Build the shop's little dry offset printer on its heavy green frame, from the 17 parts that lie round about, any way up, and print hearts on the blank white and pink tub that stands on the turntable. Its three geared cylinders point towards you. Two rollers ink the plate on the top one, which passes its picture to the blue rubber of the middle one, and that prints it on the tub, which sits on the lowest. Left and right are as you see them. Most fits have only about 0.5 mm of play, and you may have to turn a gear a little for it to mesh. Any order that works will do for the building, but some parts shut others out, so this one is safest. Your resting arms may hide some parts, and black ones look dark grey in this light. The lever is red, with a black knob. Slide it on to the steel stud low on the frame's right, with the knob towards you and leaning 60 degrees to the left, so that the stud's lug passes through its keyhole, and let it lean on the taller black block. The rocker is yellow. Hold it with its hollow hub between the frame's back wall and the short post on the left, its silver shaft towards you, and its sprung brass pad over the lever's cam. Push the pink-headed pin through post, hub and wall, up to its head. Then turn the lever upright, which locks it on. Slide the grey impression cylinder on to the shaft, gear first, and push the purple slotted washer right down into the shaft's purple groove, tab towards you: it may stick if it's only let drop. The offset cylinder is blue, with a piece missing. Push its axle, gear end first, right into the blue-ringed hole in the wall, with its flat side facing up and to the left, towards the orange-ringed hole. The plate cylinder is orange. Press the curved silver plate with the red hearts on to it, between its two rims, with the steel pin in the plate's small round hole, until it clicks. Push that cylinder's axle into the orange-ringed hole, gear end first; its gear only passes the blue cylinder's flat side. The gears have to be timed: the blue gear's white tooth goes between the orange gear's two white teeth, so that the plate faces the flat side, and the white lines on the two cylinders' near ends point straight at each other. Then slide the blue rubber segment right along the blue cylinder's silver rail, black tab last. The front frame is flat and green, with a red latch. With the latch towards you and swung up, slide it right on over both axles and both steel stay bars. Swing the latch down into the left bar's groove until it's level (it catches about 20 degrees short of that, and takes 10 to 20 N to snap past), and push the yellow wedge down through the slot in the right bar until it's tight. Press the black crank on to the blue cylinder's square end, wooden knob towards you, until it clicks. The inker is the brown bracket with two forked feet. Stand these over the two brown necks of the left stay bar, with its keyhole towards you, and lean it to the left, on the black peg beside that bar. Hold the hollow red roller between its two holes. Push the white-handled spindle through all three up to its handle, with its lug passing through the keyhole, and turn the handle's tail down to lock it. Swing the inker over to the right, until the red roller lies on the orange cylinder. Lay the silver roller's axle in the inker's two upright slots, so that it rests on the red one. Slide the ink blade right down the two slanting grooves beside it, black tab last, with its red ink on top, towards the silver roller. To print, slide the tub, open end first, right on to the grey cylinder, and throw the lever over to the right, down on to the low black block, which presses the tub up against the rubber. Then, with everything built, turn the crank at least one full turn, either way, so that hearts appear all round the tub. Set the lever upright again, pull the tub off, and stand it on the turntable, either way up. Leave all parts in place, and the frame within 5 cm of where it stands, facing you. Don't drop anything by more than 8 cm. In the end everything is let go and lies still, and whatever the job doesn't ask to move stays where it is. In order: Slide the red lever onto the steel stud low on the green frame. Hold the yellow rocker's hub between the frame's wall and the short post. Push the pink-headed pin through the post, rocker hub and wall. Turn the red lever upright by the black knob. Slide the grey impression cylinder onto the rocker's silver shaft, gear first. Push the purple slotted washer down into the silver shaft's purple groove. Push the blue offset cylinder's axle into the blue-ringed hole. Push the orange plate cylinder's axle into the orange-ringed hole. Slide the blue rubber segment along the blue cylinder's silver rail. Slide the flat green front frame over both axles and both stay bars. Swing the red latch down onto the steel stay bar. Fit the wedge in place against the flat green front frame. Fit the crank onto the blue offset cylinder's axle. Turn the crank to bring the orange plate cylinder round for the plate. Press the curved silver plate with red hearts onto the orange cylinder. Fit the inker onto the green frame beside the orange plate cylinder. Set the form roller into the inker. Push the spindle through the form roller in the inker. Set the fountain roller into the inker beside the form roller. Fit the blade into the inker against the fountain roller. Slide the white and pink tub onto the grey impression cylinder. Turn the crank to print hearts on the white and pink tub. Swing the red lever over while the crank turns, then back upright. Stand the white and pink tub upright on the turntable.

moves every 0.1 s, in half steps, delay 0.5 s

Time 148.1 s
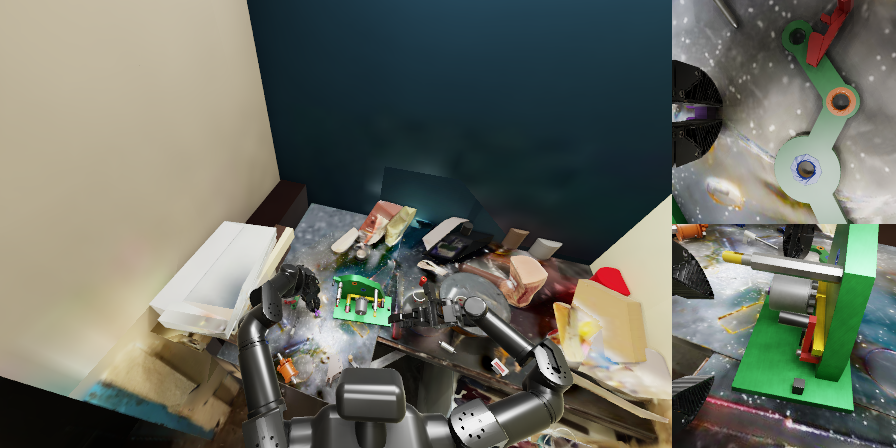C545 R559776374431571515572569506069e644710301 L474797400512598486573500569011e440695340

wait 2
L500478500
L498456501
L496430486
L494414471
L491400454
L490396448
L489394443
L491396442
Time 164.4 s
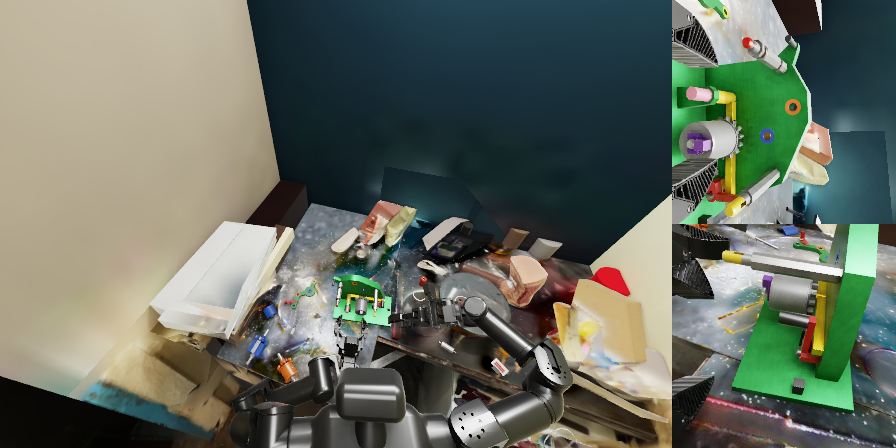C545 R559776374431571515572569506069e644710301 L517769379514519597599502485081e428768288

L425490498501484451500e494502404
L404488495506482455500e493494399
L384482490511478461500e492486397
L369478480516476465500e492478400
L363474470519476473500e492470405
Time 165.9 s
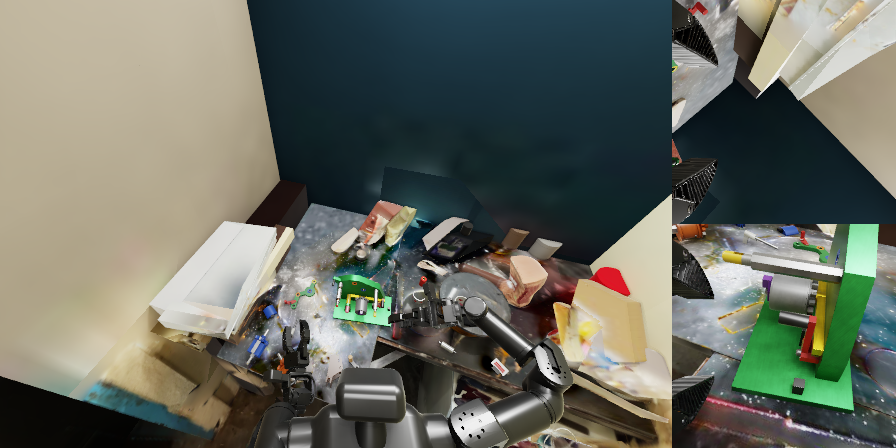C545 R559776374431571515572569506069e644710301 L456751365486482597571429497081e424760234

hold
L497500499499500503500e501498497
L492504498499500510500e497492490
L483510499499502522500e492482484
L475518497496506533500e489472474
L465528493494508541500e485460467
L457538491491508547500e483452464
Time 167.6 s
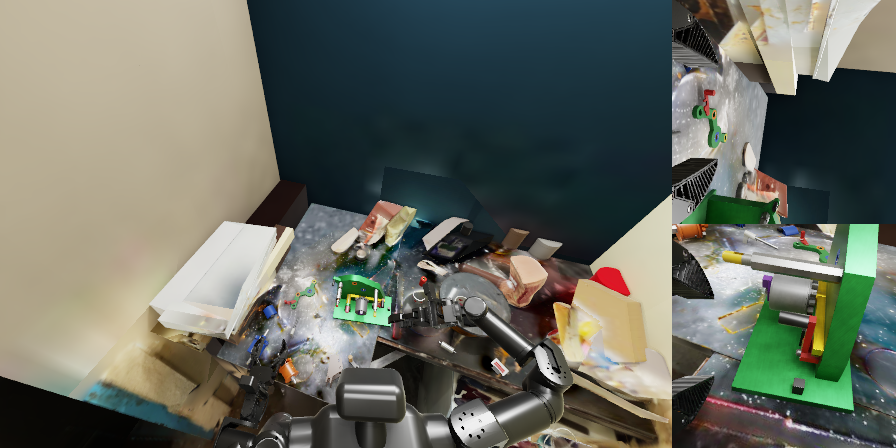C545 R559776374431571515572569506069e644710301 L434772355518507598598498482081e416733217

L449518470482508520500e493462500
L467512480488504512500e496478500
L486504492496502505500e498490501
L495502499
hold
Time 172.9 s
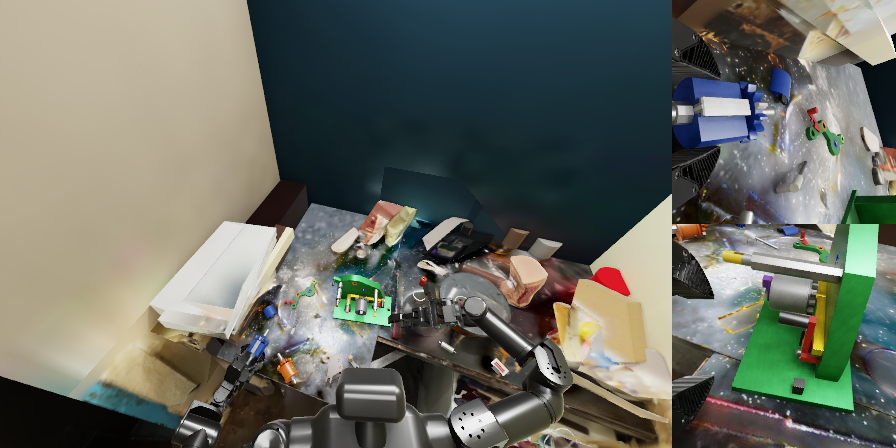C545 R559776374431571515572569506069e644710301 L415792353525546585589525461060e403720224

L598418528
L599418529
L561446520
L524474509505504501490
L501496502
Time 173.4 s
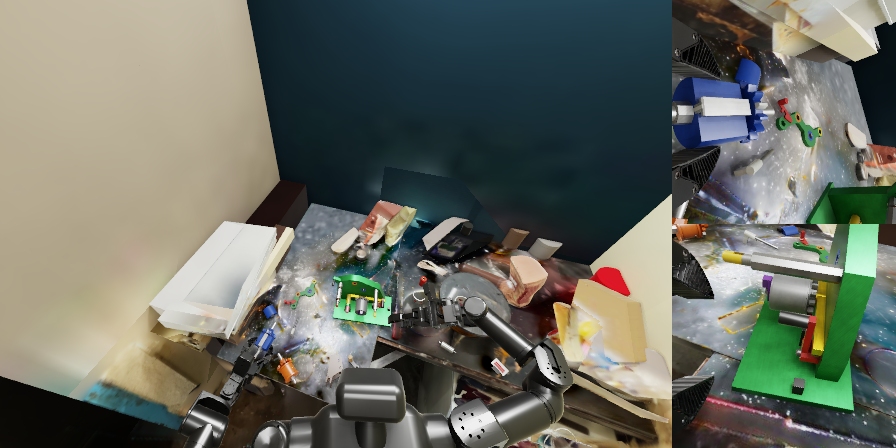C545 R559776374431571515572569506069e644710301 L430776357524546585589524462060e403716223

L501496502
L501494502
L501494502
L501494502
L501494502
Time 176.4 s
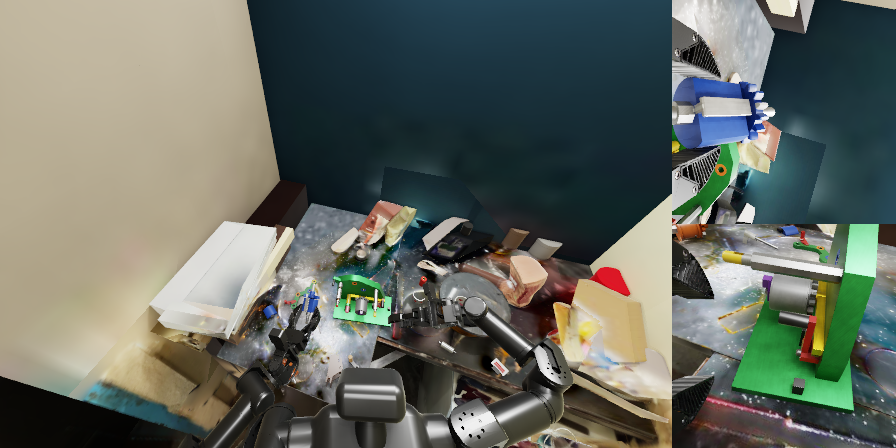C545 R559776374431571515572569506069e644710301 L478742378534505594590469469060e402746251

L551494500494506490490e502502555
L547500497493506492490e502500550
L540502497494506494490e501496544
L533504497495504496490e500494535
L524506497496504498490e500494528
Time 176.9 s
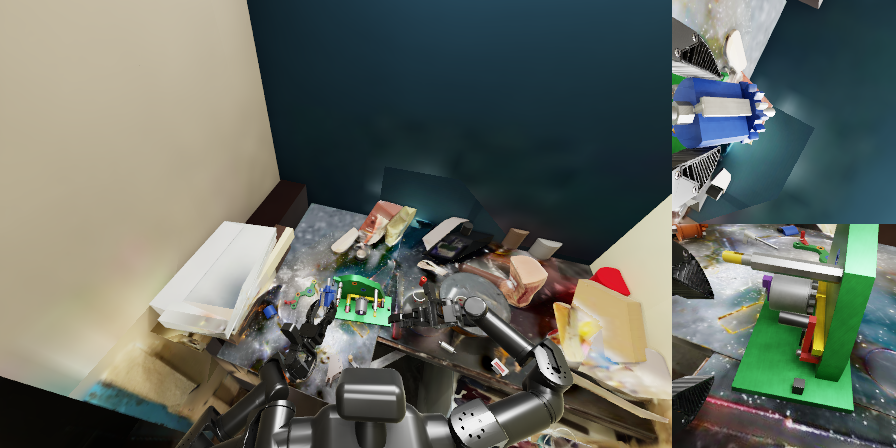C545 R559776374431571515572569506069e644710301 L493737380538501592581451467060e403751267

L519504496497504499490e500494519
L509504499e500496512
L504502500e500498507
hold
hold
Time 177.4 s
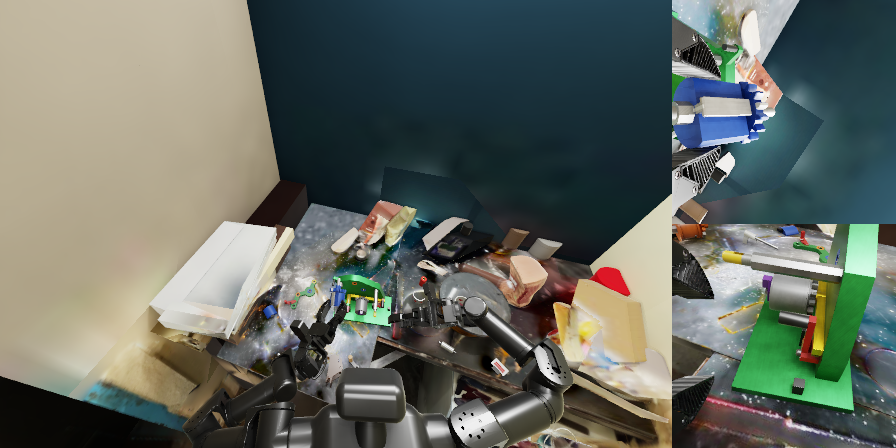C545 R559776374431571515572569506069e644710301 L502737379542504591577445467060e404751277

hold
hold
L504504502497500499490e501500506
L514510508492500495490e508504521
L529520513487500494490e516508539
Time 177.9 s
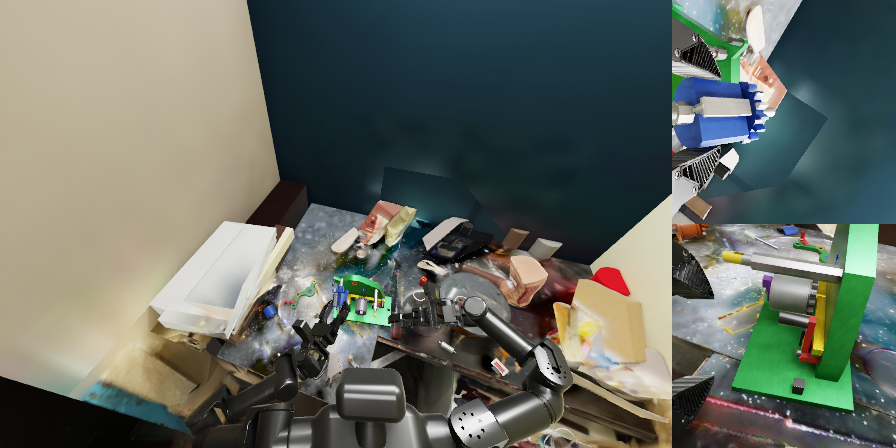C545 R559776374431571515572569506069e644710301 L504738379543504590577445467060e404750280

L547532516483502494490e522508557
L560540515481506495490e527502572
L571548514478506499490e531492584
L573556510476506507490e535484593
L570562505478508513490e535472593
L557562506481506518490e532460588
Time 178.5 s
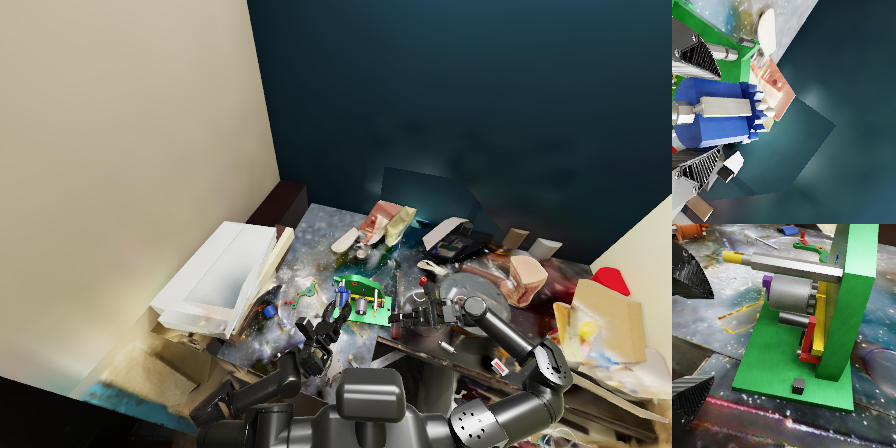C545 R559776374431571515572569506069e644710301 L509742381542512590575440472060e407750288

L541560506485504521490e529456580
L525552506490502522490e525456565
L511540507493500520490e519462547
L506524506496502512490e510476529
L504508502e504488511
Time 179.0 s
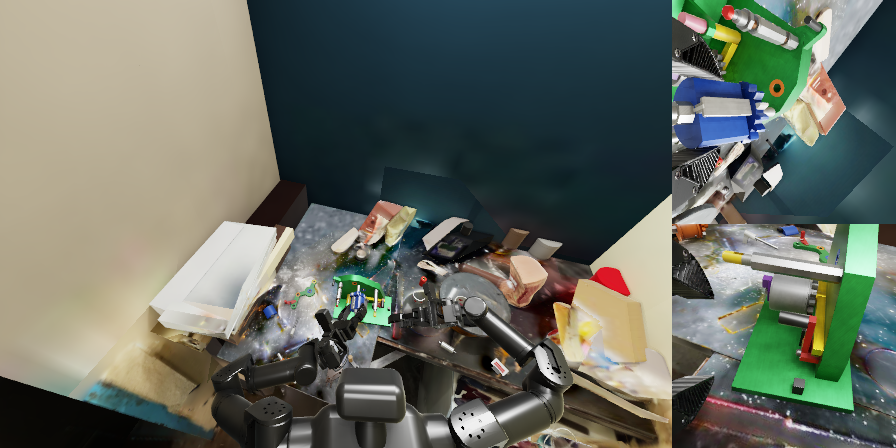C545 R559776374431571515572569506069e644710301 L524759384544534583578440483060e414747307

hold
hold
hold
hold
L501502502
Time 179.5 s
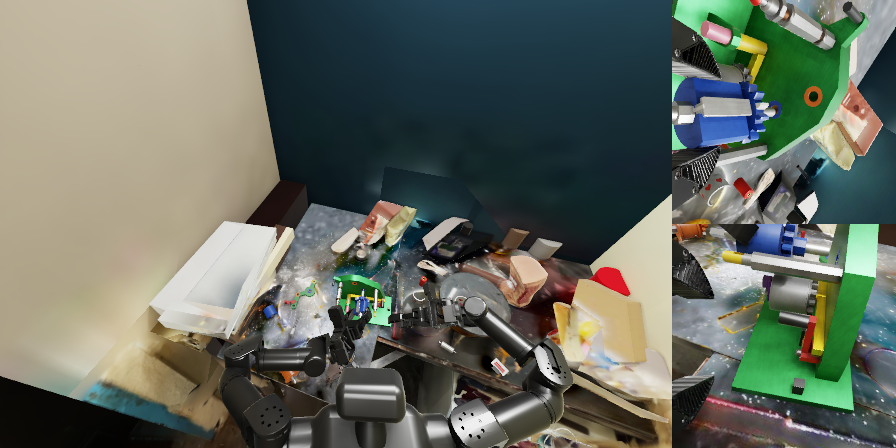C545 R559776374431571515572569506069e644710301 L527767385540544580585450486060e418739319

L502504503
L502506503
L503506501502498499490
L503506501
L503510501
L502508503
L504506502
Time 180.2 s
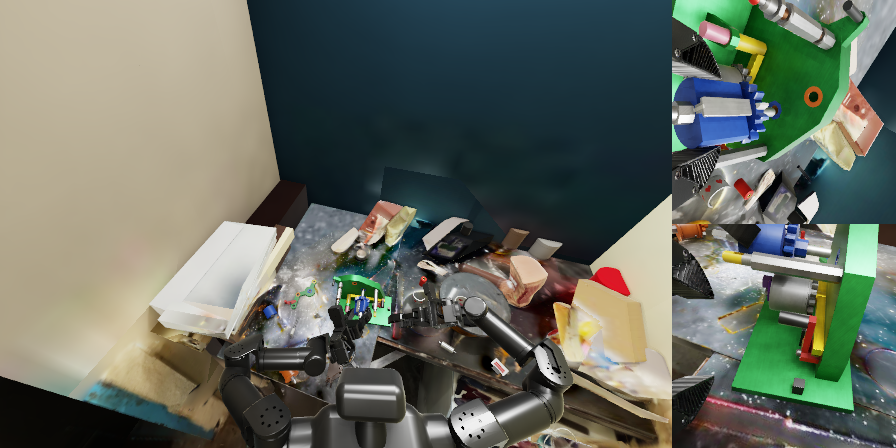C545 R559776374431571515572569506069e644710301 L527768386540544580585450486060e419739319

L503504501
hold
hold
hold
hold
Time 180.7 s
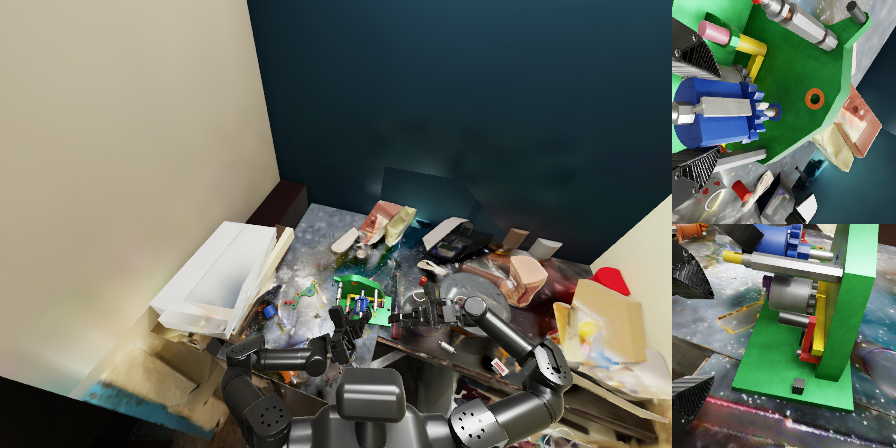C545 R559776374431571515572569506069e644710301 L528769386539544581585450486060e419740319

L500500500
L499500503
L500500504
L500500507
L501498506
L501496506
L502498508
L502498508
L500498507
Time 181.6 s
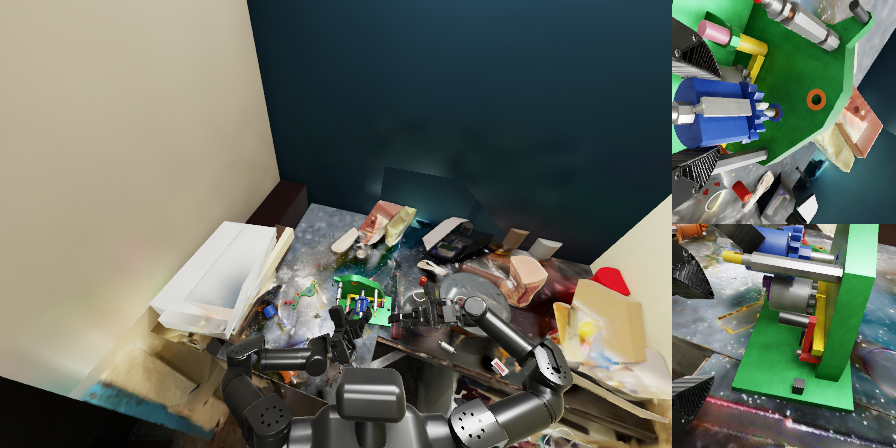C545 R559776374431571515572569506069e644710301 L528770387539544581585449486060e420740319

L500498507
L501500509
L501500509
L501500509
L500498507
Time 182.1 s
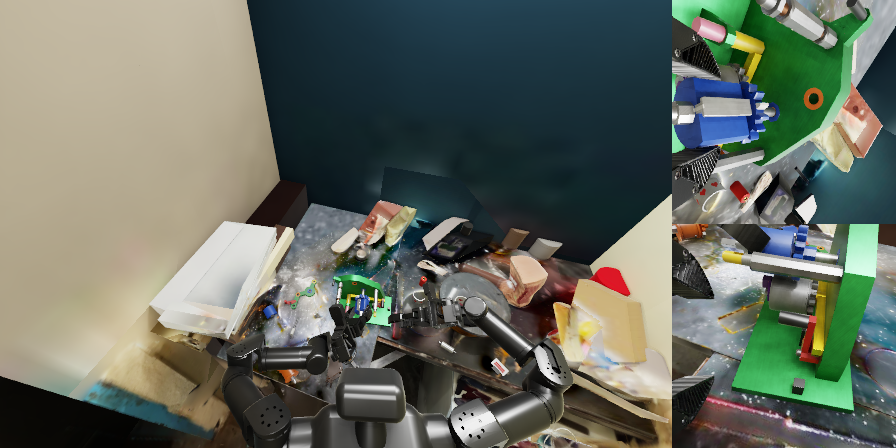C545 R559776374431571515572569506069e644710301 L528769388539543581585449486060e420740320

L500498507
L501500509
L501500509
L501500509
L501500506
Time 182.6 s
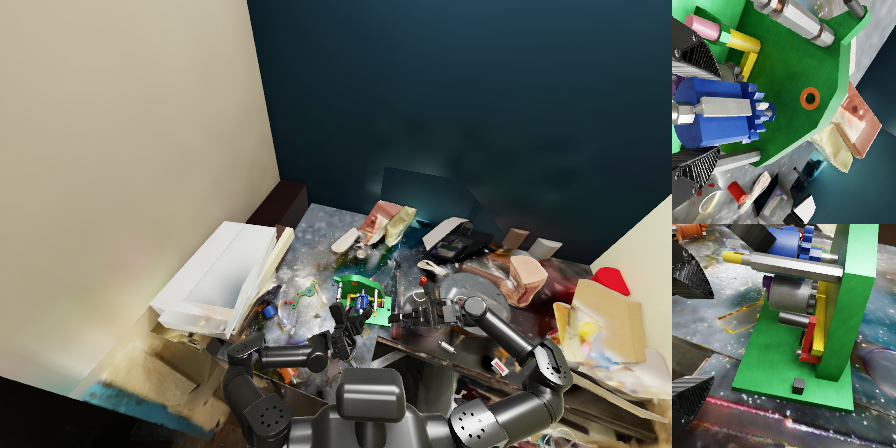C545 R559776374431571515572569506069e644710301 L528769390539543581585449486060e421739320

L501500506
L501498506
L500498507
L500500507
L501500506
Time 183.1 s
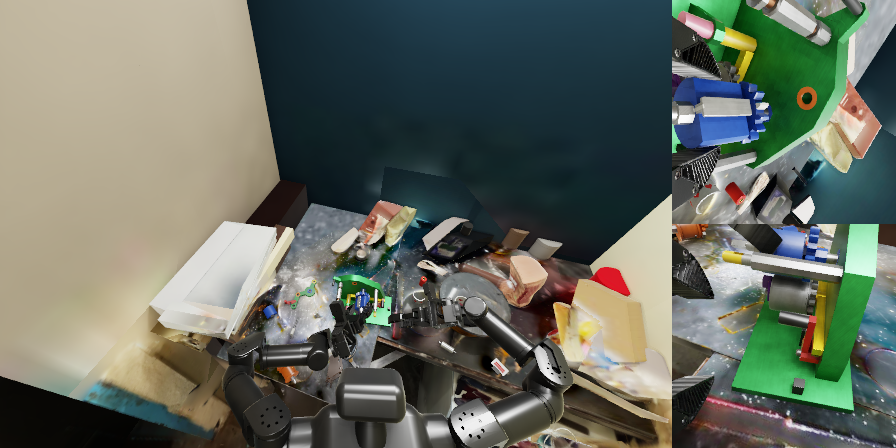C545 R559776374431571515572569506069e644710301 L529769392539543581585449486060e421739321

L501500506
L500500507
L500498507
L501498506501500502490
L501500506
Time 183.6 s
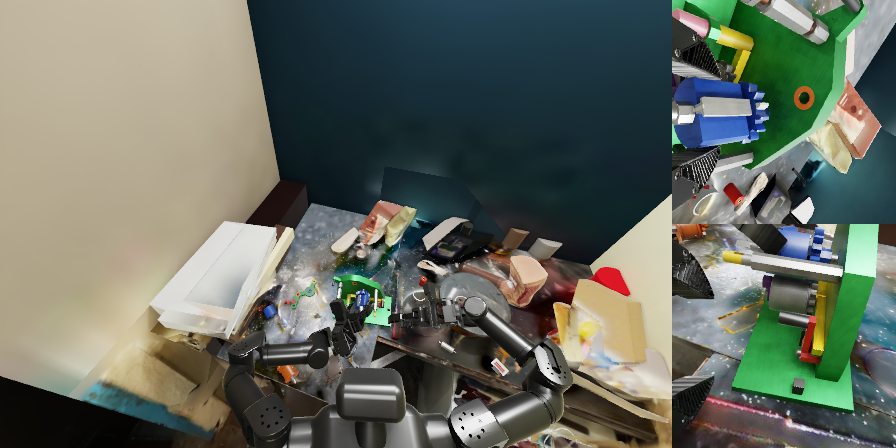C545 R559776374431571515572569506069e644710301 L529769393539543581585449486060e421739321

L500500507
L500498507
L501498506
L500500500
hold
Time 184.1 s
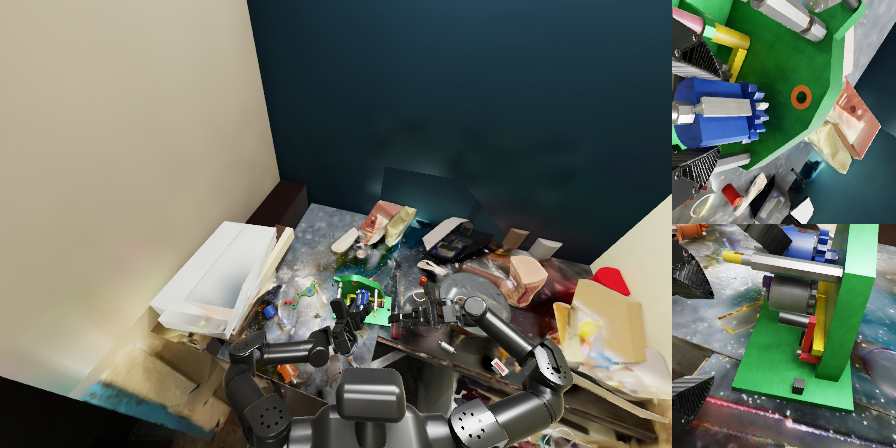C545 R559776374431571515572569506069e644710301 L529769395539543581585450486060e422739322

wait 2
L500500500500500500522
L500500500500500500522
L500500500500500500519
L500502500500500500509
hold
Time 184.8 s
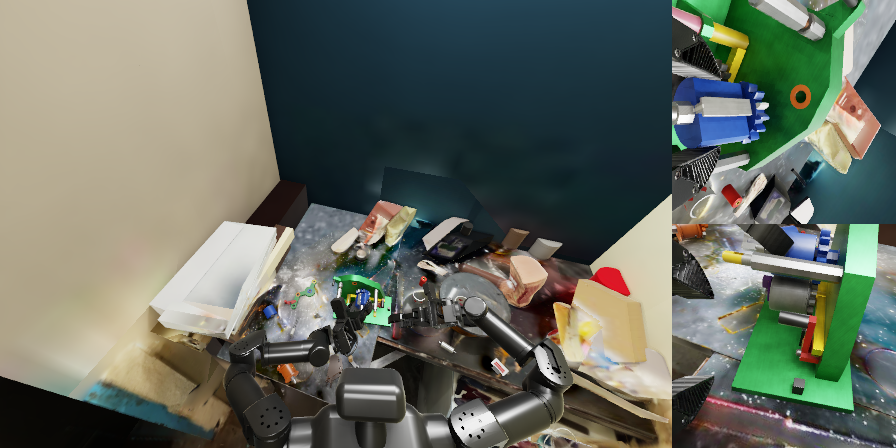C545 R559776374431571515572569506069e644710301 L529770395539543581585450486060e422739322

hold
hold
hold
hold
hold
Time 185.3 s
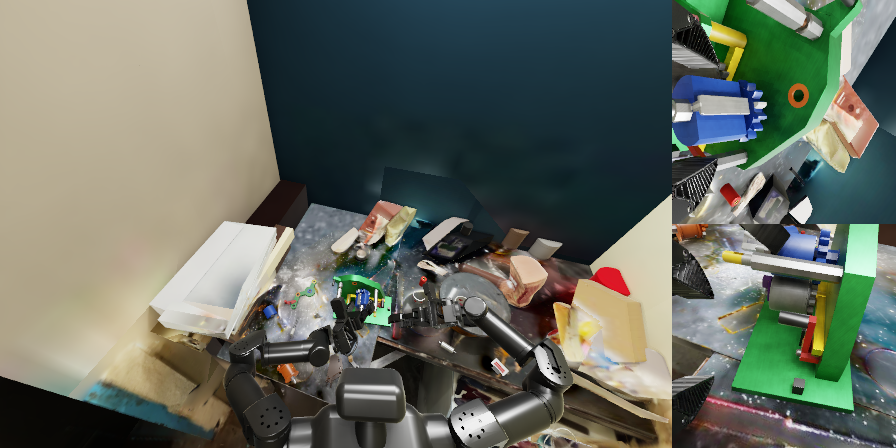C545 R559776374431571515572569506069e644710301 L529769395539543582585450485081e422739322

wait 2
L498498492
L495494487
L491492485
L490492487
L494494490
L492474486500500500493
L490452483498500501493
L495458491500500500494
L499478498
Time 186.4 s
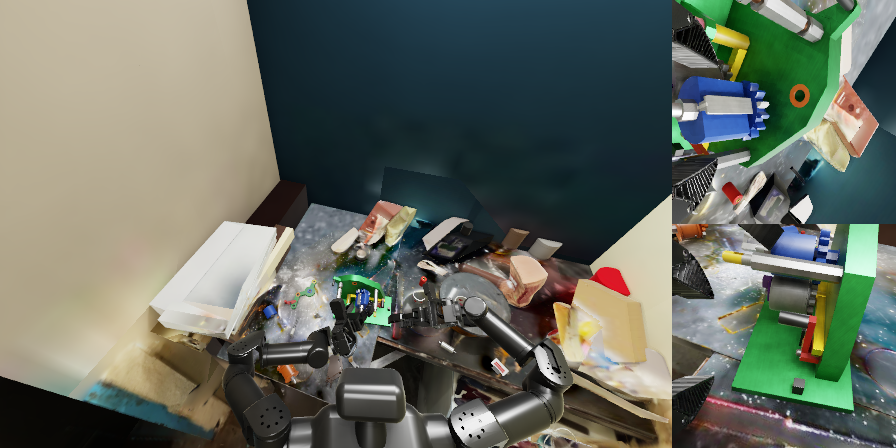C545 R559776374431571515572569506069e644710301 L528768393539543581585450485081e421738321

hold
hold
hold
hold
hold
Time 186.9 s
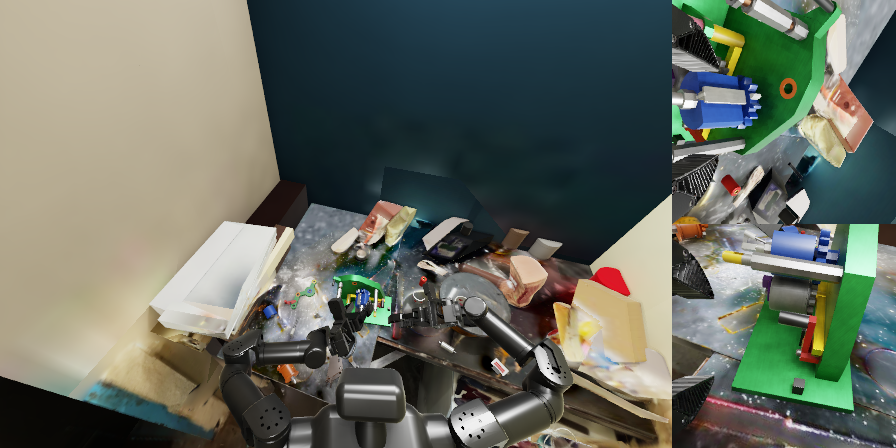C545 R559776374431571515572569506069e644710301 L527762390539543581585450486074e419736321

hold
L499494503502500499500e498502497
L501480506510504497500e492504491
L501460509518508494500e483510480
L497446511524512493500e477514469
L493432511530514491500e470516462
L482426509535516496500e465514453
L475424501539518500500e461512446
L468430493544518507500e459508439
L465446484542520517500e457504435
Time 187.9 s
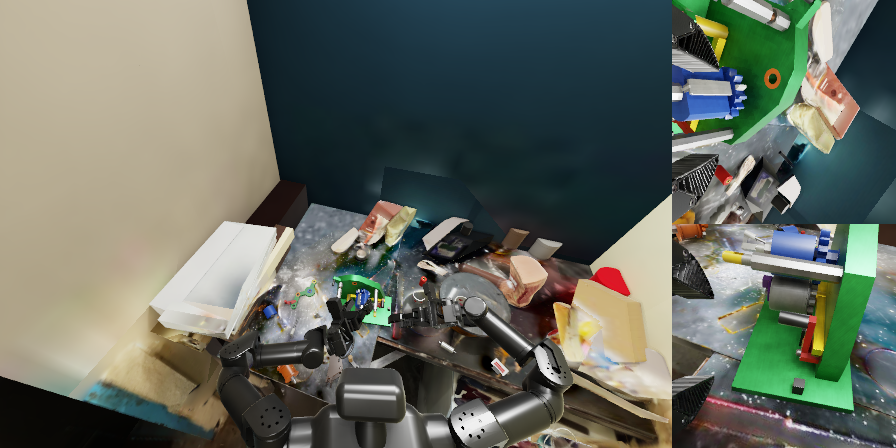C545 R559776374431571515572569506069e644710301 L527754392546532583582449475074e415737317

L462466476541522526500e457496432
L459488471539524535500e456488431
L458514465534524545500e458478434
L455538464528522551500e460472437
L451554464521522555500e465466442
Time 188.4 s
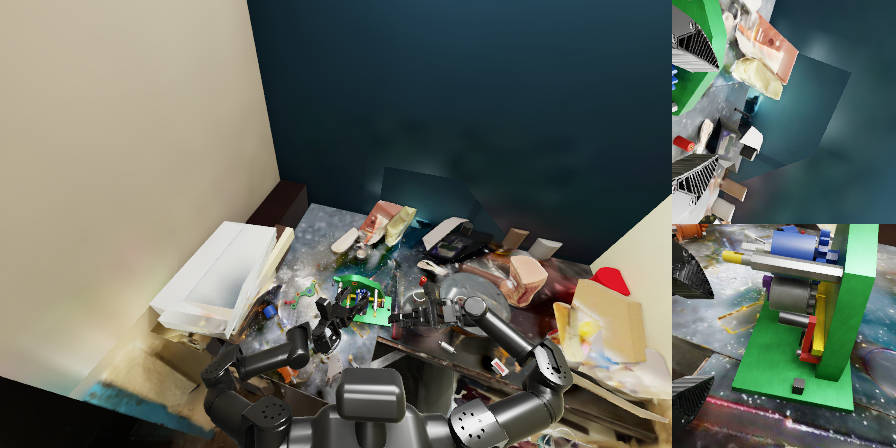C545 R559776374431571515572569506069e644710301 L522735391561503579576468443074e406739304

L443570467513522557500e469460448
L436574471509520558500e472456456
L431574474505516555500e477458465
L432568476502512550500e483460471
L437558480499510545500e485464479
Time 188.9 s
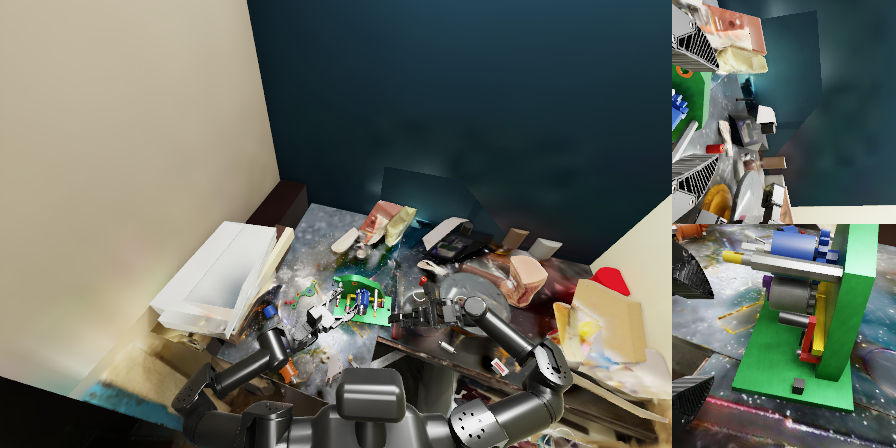C545 R559776374431571515572569506069e644710301 L512740381576511564562518424074e396733288

L446544483498508536500e490470487
L457530491499506526500e492476491
L475520494498504515500e497486495
L489508497499500505500e499496498
hold
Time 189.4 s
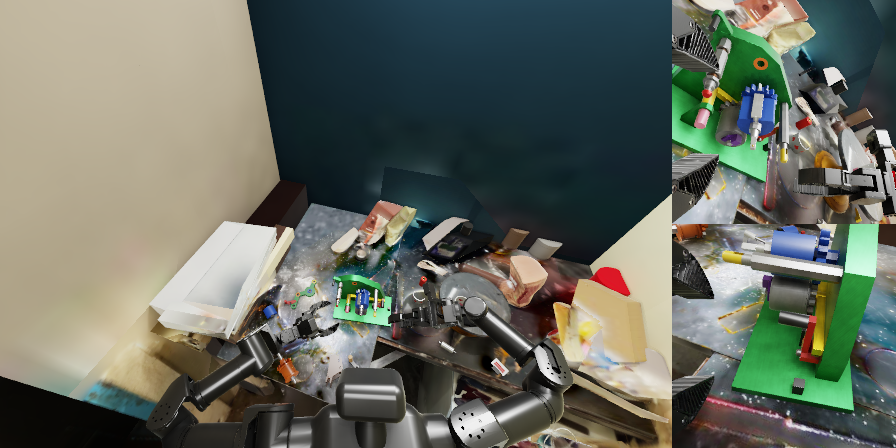C545 R559776374431571515572569506069e644710301 L495758374571545554534545417074e390724280

hold
hold
hold
L505496497500502500500e500506500
L517486490503510498500e503512498
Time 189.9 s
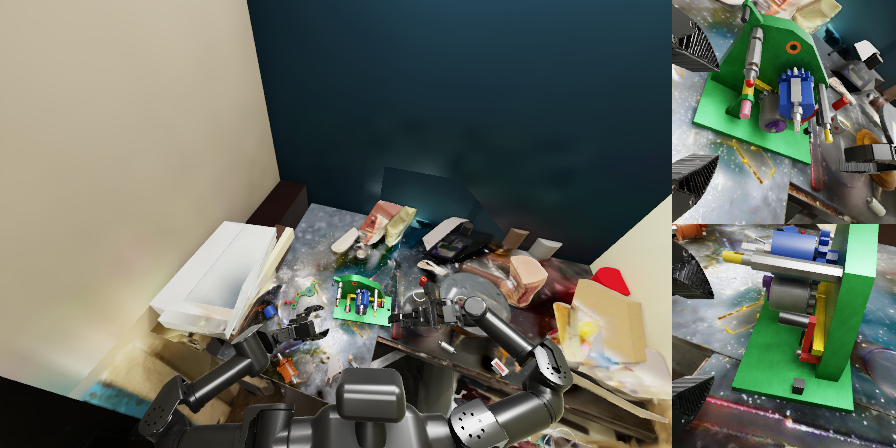C545 R559776374431571515572569506069e644710301 L489762373567554551526548416074e389720278

L532472476507520496500e503520493
L538466463511528496500e506526487
L540460453515534498500e507532480
L530466440518536503500e509536472
L514476433522538510500e510538462
L493494430523538519500e512536453
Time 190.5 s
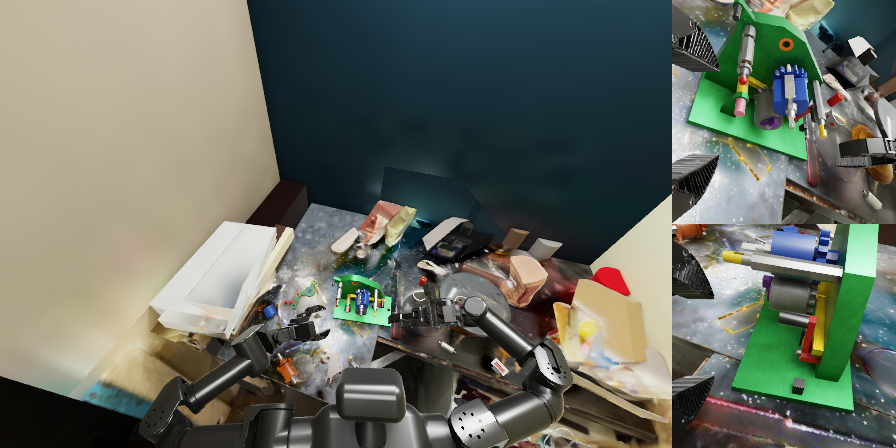C545 R559776374431571515572569506069e644710301 L492759370571552548520550416074e389722276

L470516430521534527500e512534446
L446536432520528537500e514528438
L421556438516522546500e514520433
L398568442511518554500e515512431
L382574447509514558500e515504431
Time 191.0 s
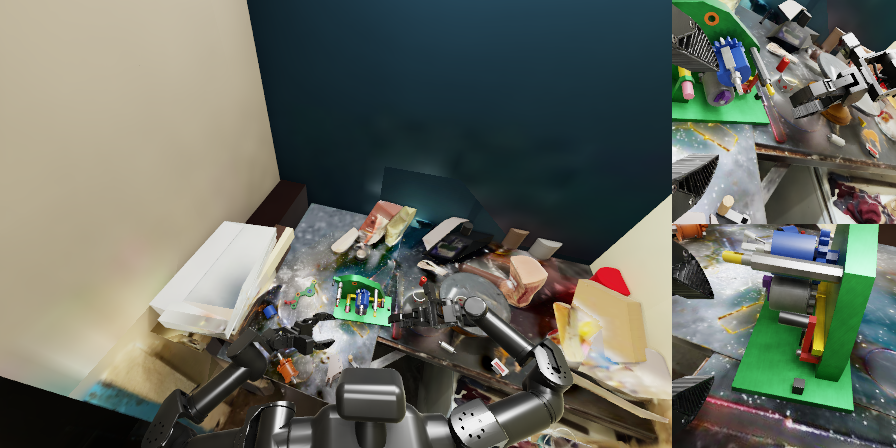C545 R559776374431571515572569506069e644710301 L498753354580552530486565425074e392730269

L373570450504508558500e514498433
L374560452501504556500e513492441
L388544457498502548500e512490451
L412530466496500537500e509490464
L448516480498500520500e506494478
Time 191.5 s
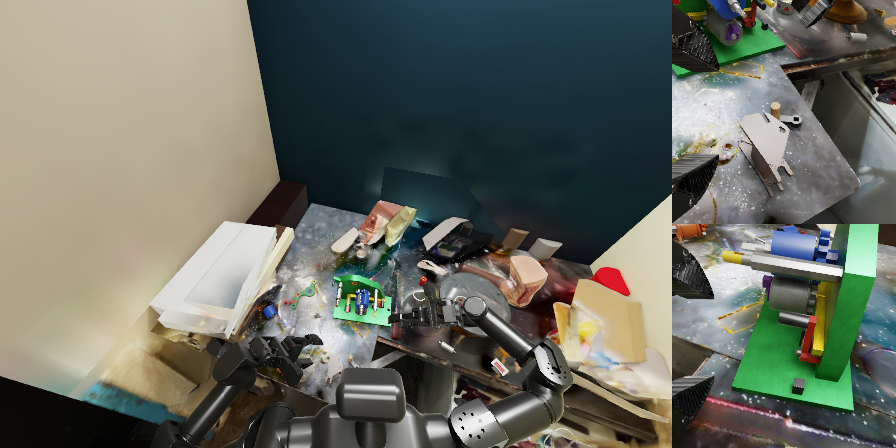C545 R559776374431571515572569506069e644710301 L475768338555580524443557441074e395734254

L480506491500500507500e503498489
L493502497
hold
hold
hold
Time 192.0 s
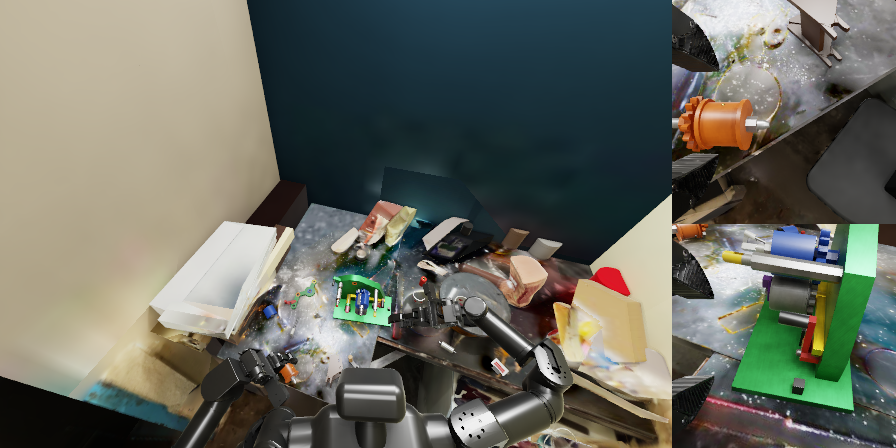C545 R559776374431571515572569506069e644710301 L451778329523595522424531443074e397733243

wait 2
L501512502
L505522504
L507526503
L505524504
L504514502
L504514502
L502516503
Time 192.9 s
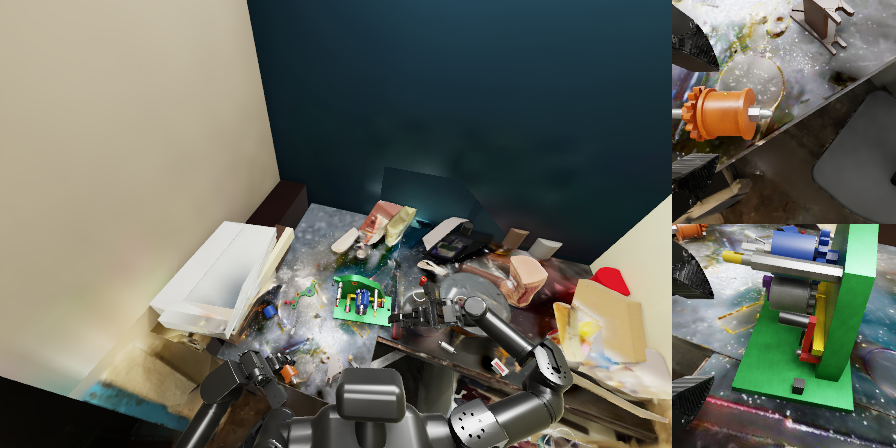C545 R559776374431571515572569506069e644710301 L450780329521595522424530443074e398733242

L502518503
L502516503
L504514502
L504512502
L502512503
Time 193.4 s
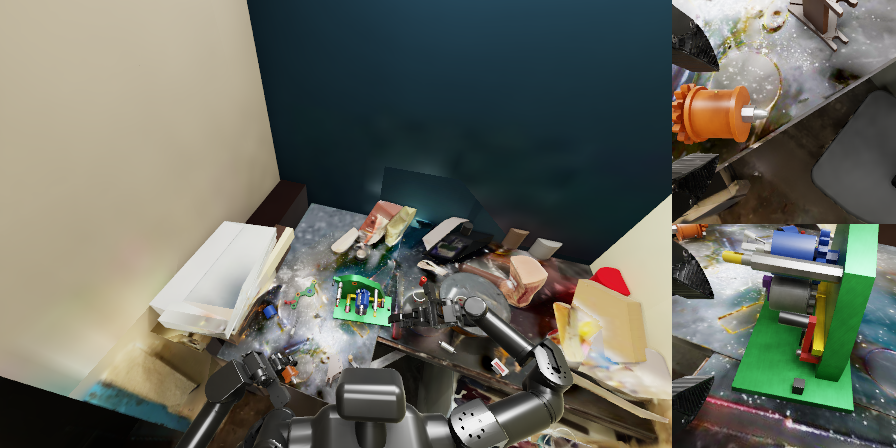C545 R559776374431571515572569506069e644710301 L451785330521595522424530442074e397733243

L500510504
L500510504
L502508503
L502508503
L502506503
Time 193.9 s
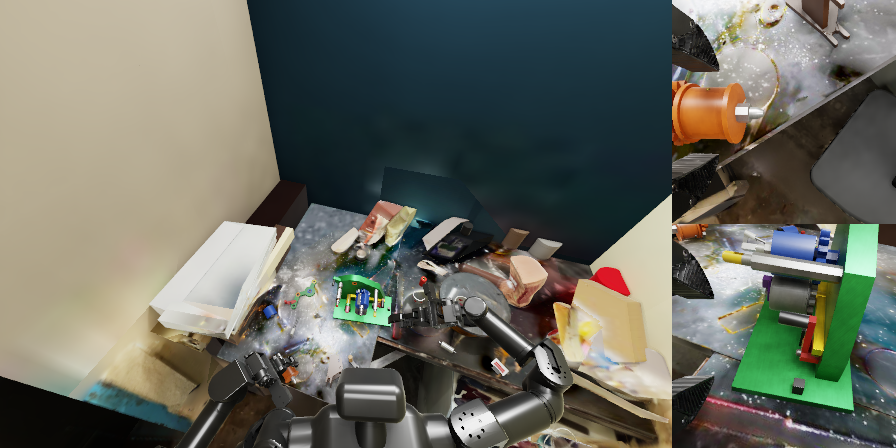C545 R559776374431571515572569506069e644710301 L452788330521595522424530442074e397733243

L500506504
L500506504
L500508504
L500508504
L500506504
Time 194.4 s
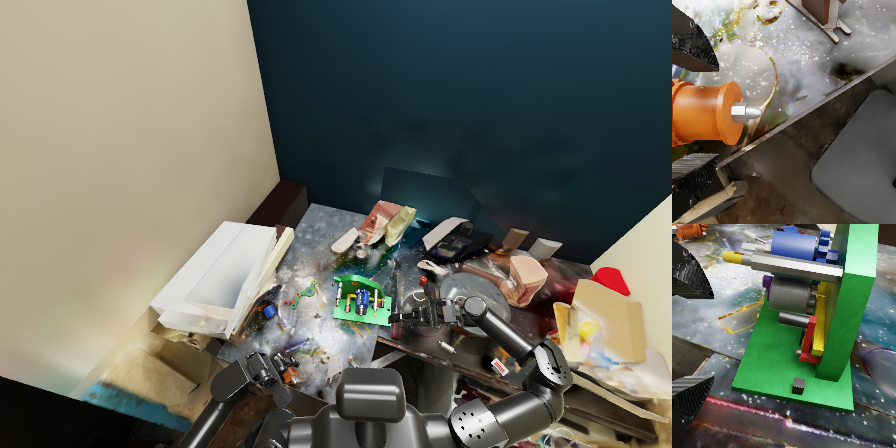C545 R559776374431571515572569506069e644710301 L452790331521595522424530442074e397733244

L502506503
L502506503
L501508502
L499504503
hold
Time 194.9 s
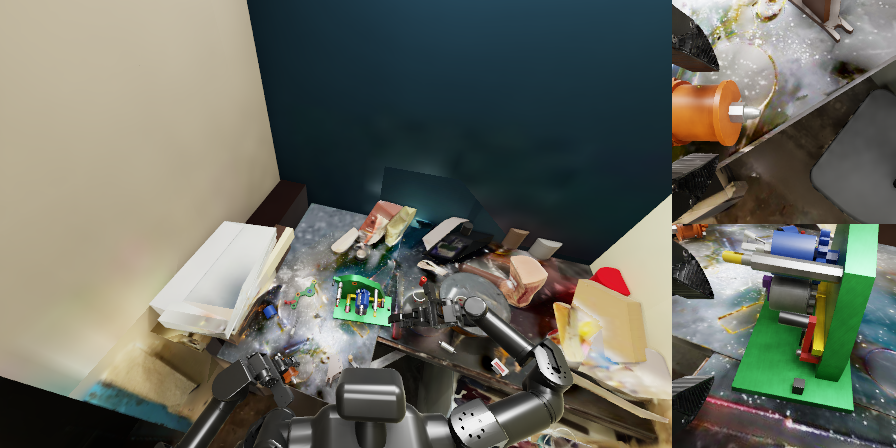C545 R559776374431571515572569506069e644710301 L452792331521595522424530442074e397733245

hold
hold
L499500503500500500460
L499500503500500500460
L500500500500500500460
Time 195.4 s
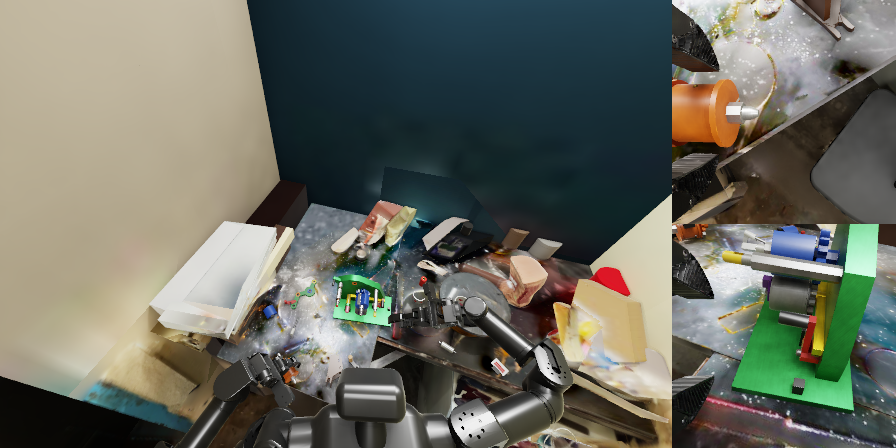C545 R559776374431571515572569506069e644710301 L453793331521595522424530442074e396733245

L500500500500500500460
L500500500500500500460
L500500500500500500460
hold
hold
hold
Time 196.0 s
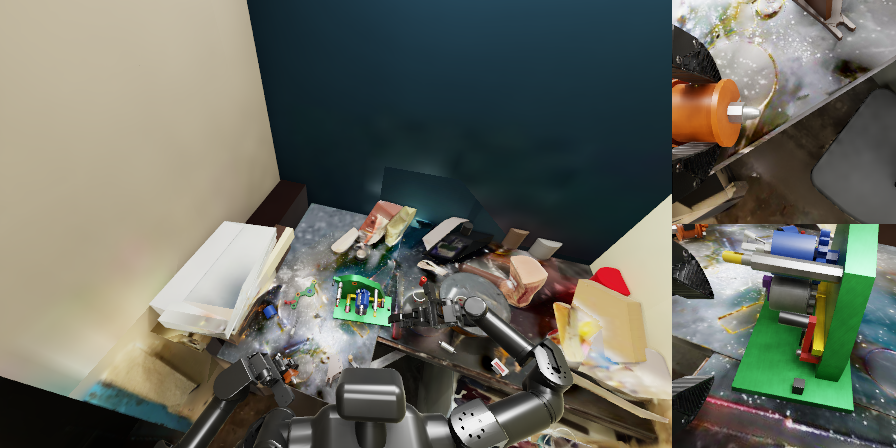C545 R559776374431571515572569506069e644710301 L453793332521595522424530442052e396732245

hold
L500484500
L500466500
L502440503
L500424504
L500450507
L500482507
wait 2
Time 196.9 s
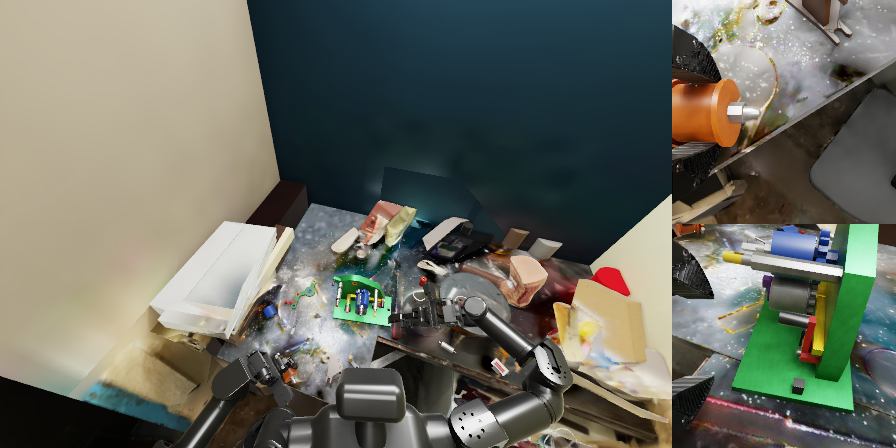C545 R559776374431571515572569506069e644710301 L453789331521595521424530442052e396732245

Le501502502
L505498504501500497490e502506503
L510500508500500493490e504514507
L514502512499500491490e506520510
L520502518500500488490e508526516
L525502522501502486490e511532522
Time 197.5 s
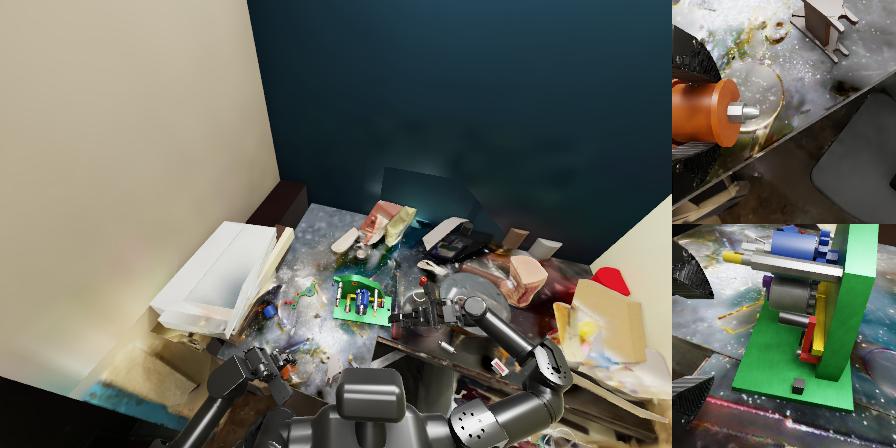C545 R559776374431571515572569506069e644710301 L452781332521595522424530442052e396732247

L530500526500502484490e512538528
L537498531500504481490e513540534
L547496535501508478490e516542542
L555494537500510477490e518544550
L561488540500512477490e520542558
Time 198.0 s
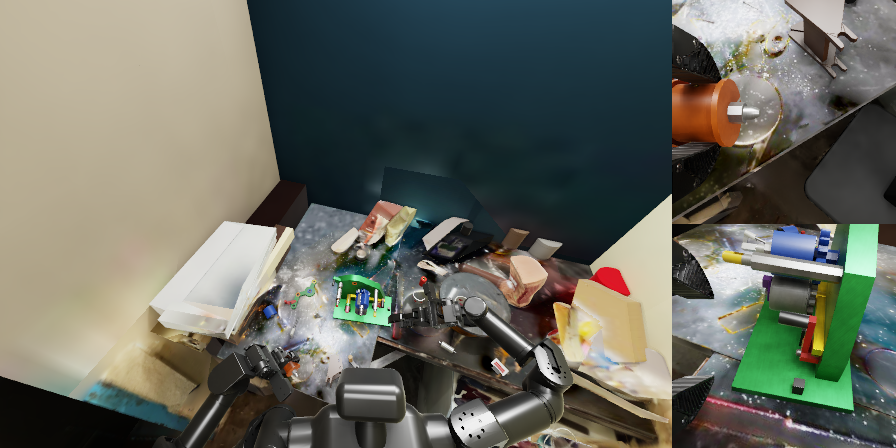C545 R559776374431571515572569506069e644710301 L457781335529593521426536443052e397737251

L567484542501514478490e521540567
L573480540502516480490e522534573
L579476539502520480490e525528581
L584472539503524482490e527522589
L584470536504526484490e529514595
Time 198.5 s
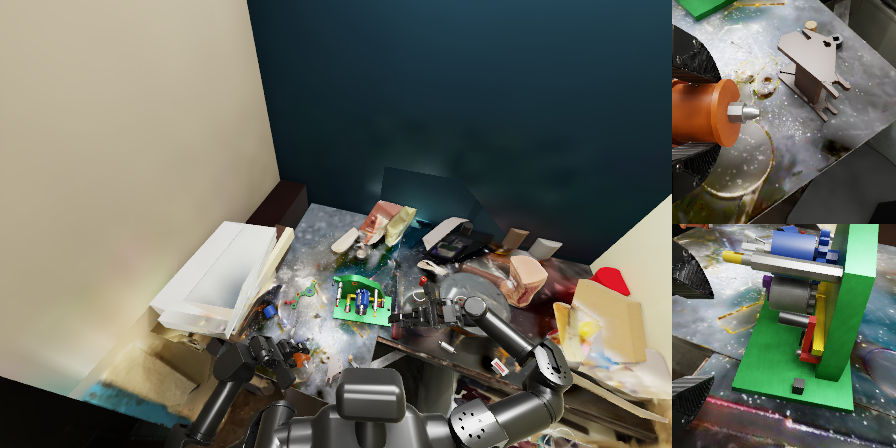C545 R559776374431571515572569506069e644710301 L469780344547586518431549447052e401747262

L584468531504528488490e529502599
L583466530504530491490e529492604
L581464526504532495490e530480605
L573466524505530501490e531470603
L565468519508530505490e530460596
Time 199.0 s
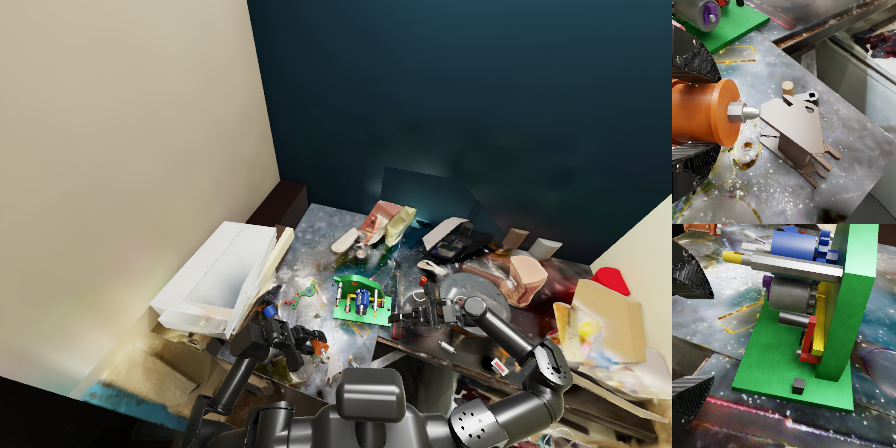C545 R559776374431571515572569506069e644710301 L486775352562578510431560459052e407753279

L557470517507530508490e529450592
L548474518507528512490e529440588
L538478521508524514490e528434579
L528480523510520517490e528428570
L517482525510518520490e525426562
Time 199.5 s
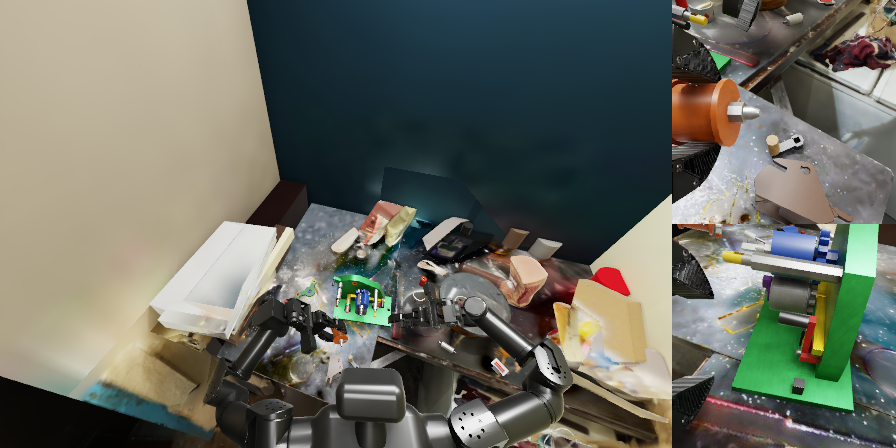C545 R559776374431571515572569506069e644710301 L508766359566575494425564482052e415748306

L511482526510516520490e526422555
L501484530510512520490e522424545
L493482532510510520490e522426536
L489482532510508520490e520430530
L486482532510504520490e518436522
